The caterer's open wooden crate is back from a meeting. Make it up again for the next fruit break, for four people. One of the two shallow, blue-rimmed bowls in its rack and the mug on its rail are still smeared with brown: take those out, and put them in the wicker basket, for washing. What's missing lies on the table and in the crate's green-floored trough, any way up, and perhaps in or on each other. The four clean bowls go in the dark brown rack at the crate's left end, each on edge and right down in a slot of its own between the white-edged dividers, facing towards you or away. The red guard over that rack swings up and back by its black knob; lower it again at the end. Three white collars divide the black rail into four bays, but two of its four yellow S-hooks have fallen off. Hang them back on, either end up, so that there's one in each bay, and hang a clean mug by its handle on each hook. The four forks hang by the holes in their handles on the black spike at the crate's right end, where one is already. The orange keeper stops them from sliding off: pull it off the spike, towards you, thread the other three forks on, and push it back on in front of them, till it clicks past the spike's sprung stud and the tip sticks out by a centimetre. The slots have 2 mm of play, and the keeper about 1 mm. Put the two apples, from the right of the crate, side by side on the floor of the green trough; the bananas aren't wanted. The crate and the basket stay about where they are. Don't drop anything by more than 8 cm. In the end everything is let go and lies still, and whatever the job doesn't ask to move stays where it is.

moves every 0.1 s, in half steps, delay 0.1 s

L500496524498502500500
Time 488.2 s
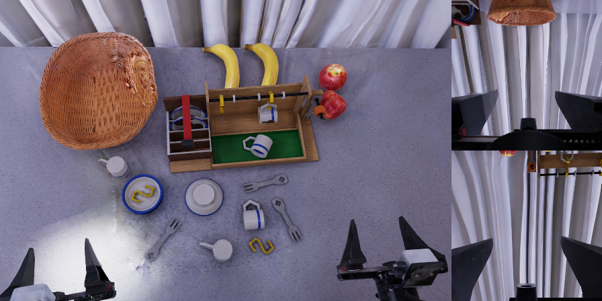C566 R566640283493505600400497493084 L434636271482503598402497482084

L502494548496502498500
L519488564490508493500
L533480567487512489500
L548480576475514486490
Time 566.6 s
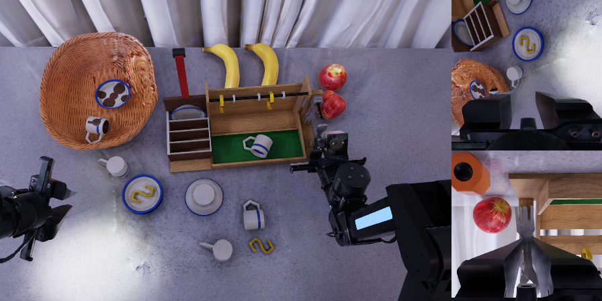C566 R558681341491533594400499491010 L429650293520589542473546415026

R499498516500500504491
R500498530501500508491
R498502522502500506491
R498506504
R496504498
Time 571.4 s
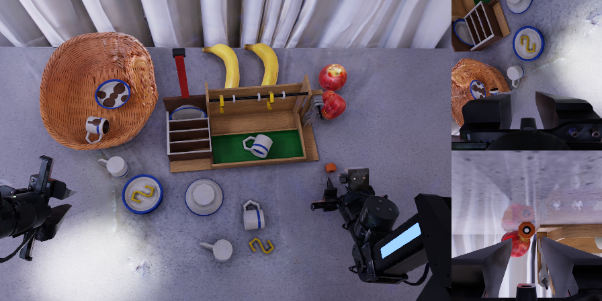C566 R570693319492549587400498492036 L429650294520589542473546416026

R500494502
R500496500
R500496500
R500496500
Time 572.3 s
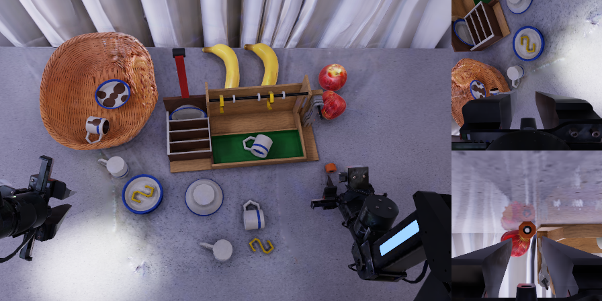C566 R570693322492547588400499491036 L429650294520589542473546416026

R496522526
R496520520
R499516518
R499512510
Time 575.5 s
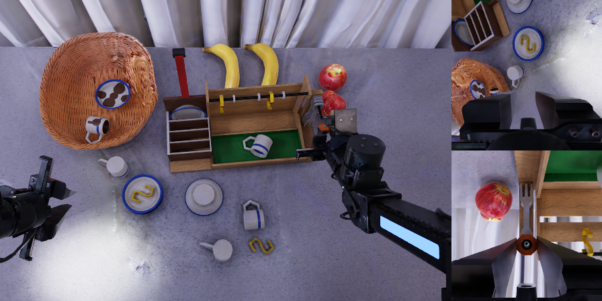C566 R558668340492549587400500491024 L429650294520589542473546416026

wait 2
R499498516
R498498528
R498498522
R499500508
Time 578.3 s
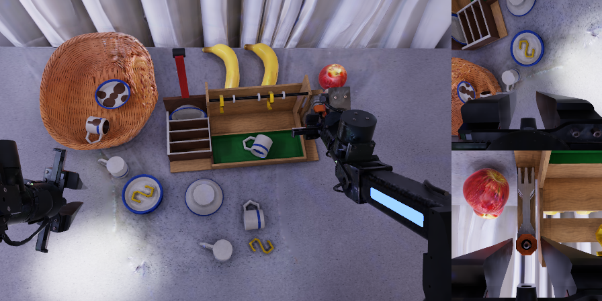C566 R557668353492549587400499491034 L435656298517594529485531406030

R503482466 L552554524455448507500
R506468442500502502500 L552554524459446515505
R509462431500504504500 L550554524460446521500
R519462413499516510500 L550554522466446527505
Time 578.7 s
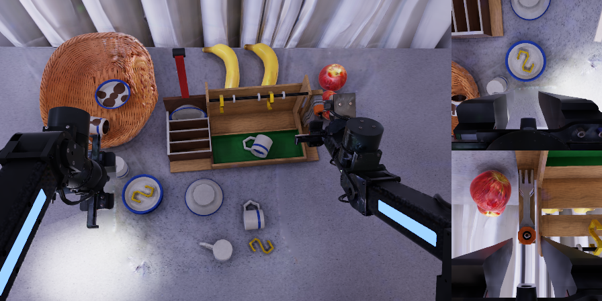C566 R558663344492549587400498492034 L446665305505600508512507401036

R528466400499526518500 L549554520469444532500
R534468390500534522500 L543554515477448534505
R537466388500536526500 L537556511481452535500
R534468394502534524500 L518554501488466527500
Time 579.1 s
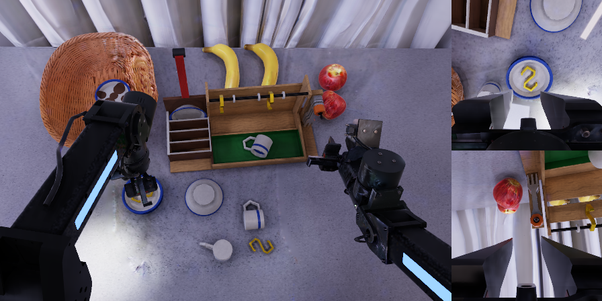C566 R563656324502549587401486510034 L456676311486599493540499408042

R532470400502532524500 L501552492492478519500
R524480420501526518500 L491530489495488512500
R521488439499520514500 L493516491496494506500
R513498467498510506500 L497508488494498504500
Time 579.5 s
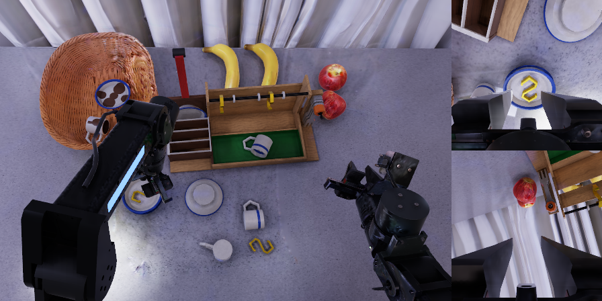C566 R568651309510548587407474525034 L456681311479597490548501412042

R507502486 L497508488494498504500
R502502496 L497506488496498504500
R502500496 L497504490
R502500496 L497504490
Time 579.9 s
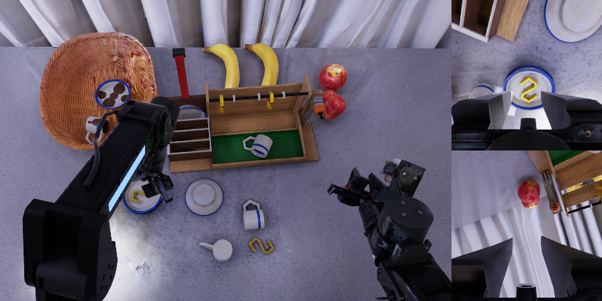C566 R568651307511549587407473527034 L456682311479597490548501412042

R502500496 L497504492
L498504494
hold
hold
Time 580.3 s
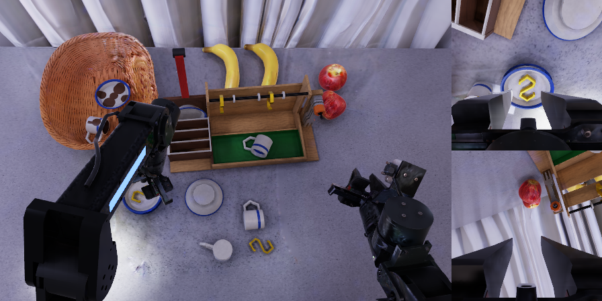C566 R569651307511549587408473527034 L456682310478597489548501413042

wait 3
L496516500
L494534498
L492538499
L492532503
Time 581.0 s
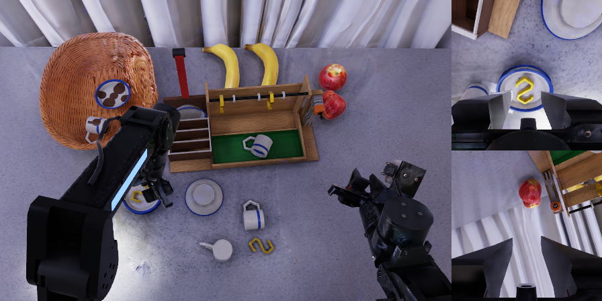C566 R569651307511549587408473527034 L455687308478597487549499413042

L494524506
L494524506
L496514504
L498506506
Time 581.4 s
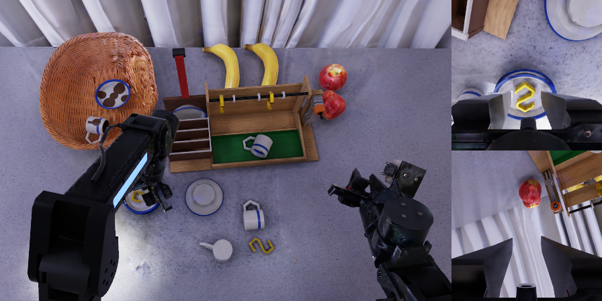C566 R569651307511549587408473527034 L454691308478597487549500413042

L500500506
L500500504
L500500506
L500500504
hold
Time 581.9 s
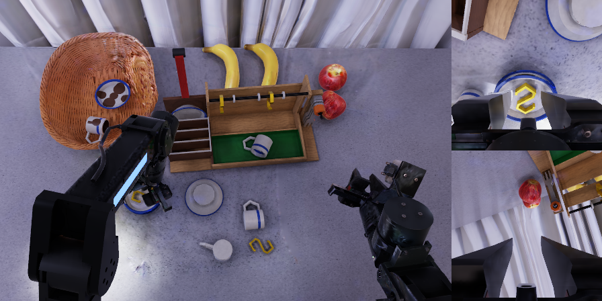C566 R569651307511549587408473527034 L454691309478597488549500413042

hold
hold
hold
L500500500500500500460
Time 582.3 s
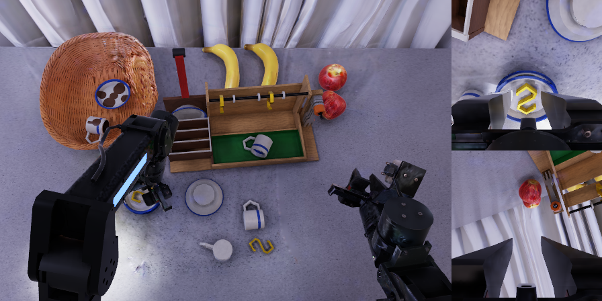C566 R569651307511549587408473527034 L454691309478597488549501413042

L500500500500500500460
L500500500500500500471
L498500500500500500471
L500500500500500500471
hold
L500474500
L500448500
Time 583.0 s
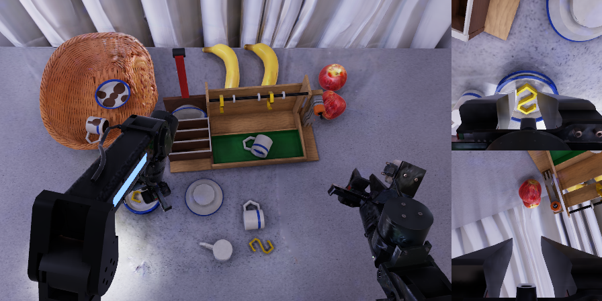C566 R569651307511549587408473527034 L454691309478597488549500413030

R477506506506494500500 L512428507503500492490
R455512511510488499500 L525420514507500483490
R418518520516480499500 L552440524513502465490
R398518528524478500500 L574456534516502451490
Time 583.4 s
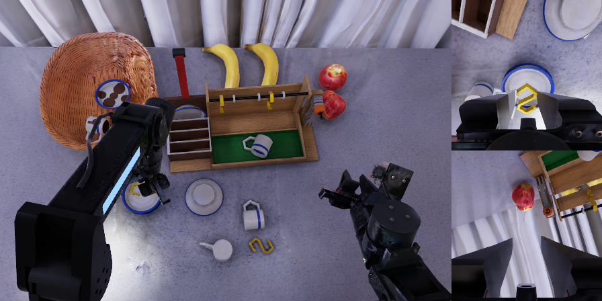C566 R560655308505546589406473519034 L458678311487599492549499413030

R383520533528476504496 L593464547523506442490
R379516535530478506500 L600462554527510436490
R377514535531480508495 L604458556531514434490
R375514533531482510500 L604460554531516434490
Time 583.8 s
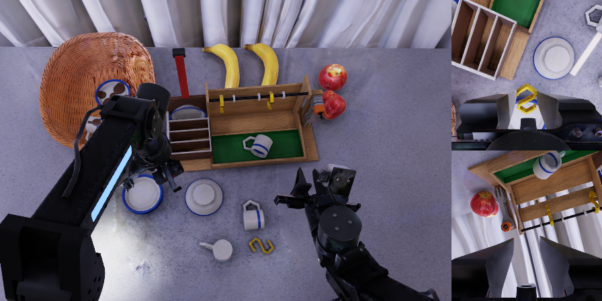C566 R537662313490534594404471500030 L475673320524597506544495410030

R377512535531486514500 L602460554531520436490
R377514533527488514500 L604456556535524436490
R385516533523492516500 L600456554535528438490
R393518534521494516500 L598460550532532442490
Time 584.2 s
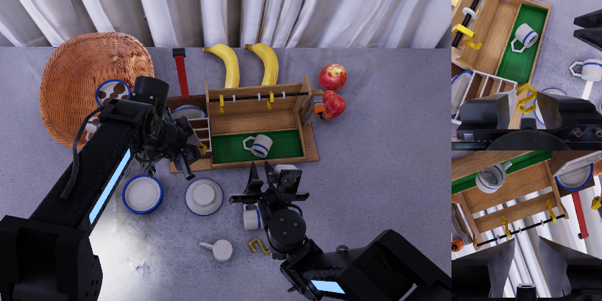C566 R513667320479517596407465486029 L492666329559579518531498405030

R427516539513496511495 L581466538526528454490
R455512541508498505495 L564466531523524464490
R482506527 L537474519516514479490
R493508508 L519482510509506489490
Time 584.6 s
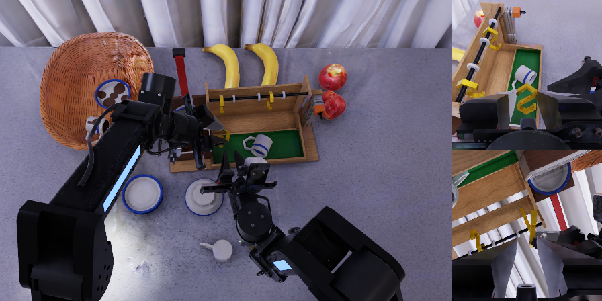C566 R502668327477509597410461483024 L503663334576562517519504402030

R500508500 L512486505505504492490
R500508500 L512488503504504494490
R500508500 L510488503502504494490
R500508500 L510490503502502494490
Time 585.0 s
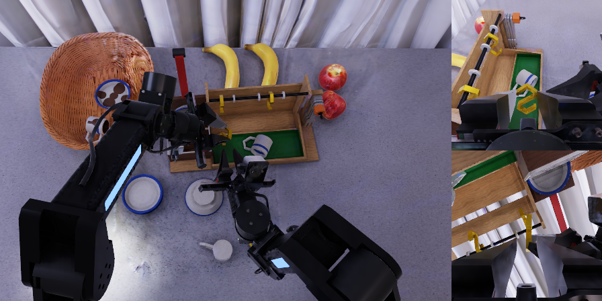C566 R503668327478509597409461483024 L503663335577561517518505402030

R500508500 L508492501
R500506500 L504496500
hold
hold
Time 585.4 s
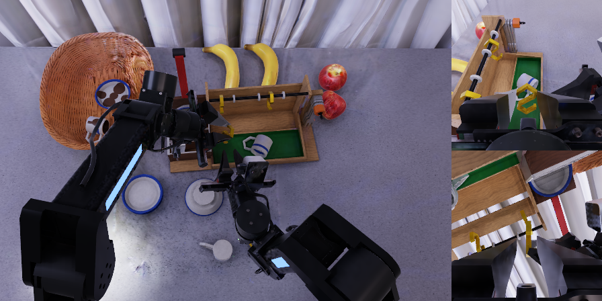C566 R503669327478510597409462483024 L504662335579559517517506402030

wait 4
R493502515
R487506533500502502500
R489508535
R494508530
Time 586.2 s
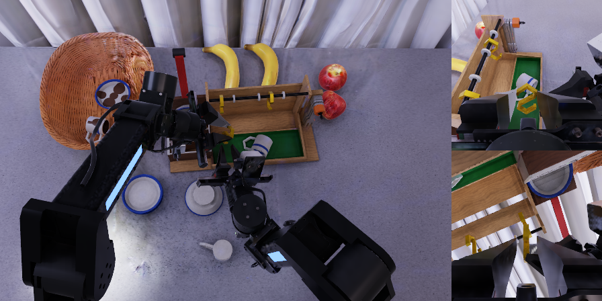C566 R501670331478509597409462483024 L504662335579559517517505402030

R494504524
R494504522
R495504514
R498504506
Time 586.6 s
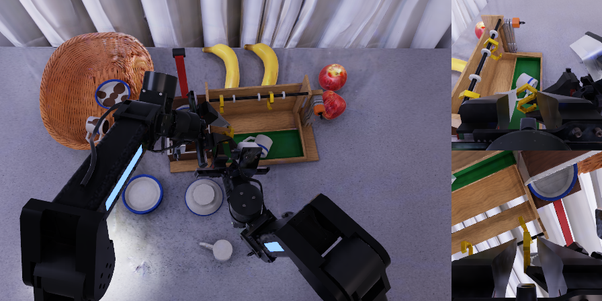C566 R500671336478509597409462483024 L504662335579559517517505402030

R500502502500500500476
R500500500500500500476
R500500500500500500489
R500500500500500500493
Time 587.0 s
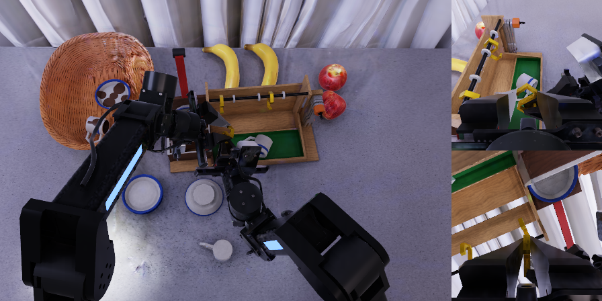C566 R500671336478510597409462483008 L504662335579559517517505402030

R500500500500500500493
R500500500500500500493
L500500500500500500514
L500500500500500500514
L500500500500500500512
hold
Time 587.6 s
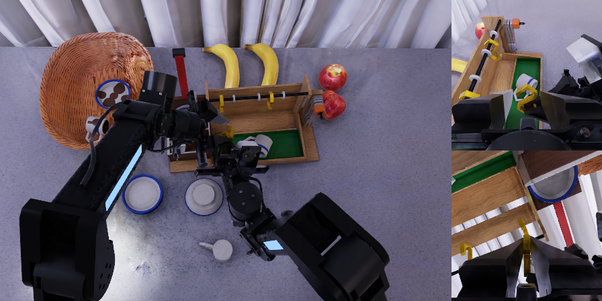C566 R500671336478510597409462483008 L504662335579559517517505402042

hold
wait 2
L482488497
L463474491
R519494511501504486493 L433458481502498504500
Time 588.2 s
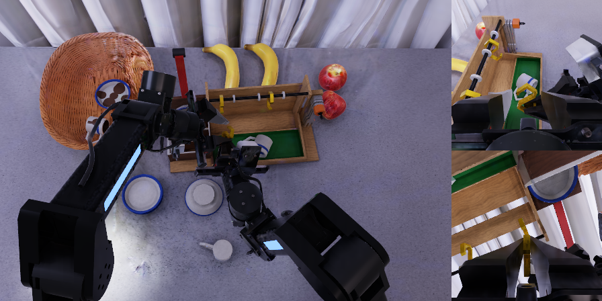C566 R500671336478510597409462483008 L502660334579559517518505402043

R538488523502508472493 L416454473504498506500
R563480541502512452493 L401468454507492515500
R576474554500514442493 L392486438512486521500
R560482557500510452493 L383498431516480529500
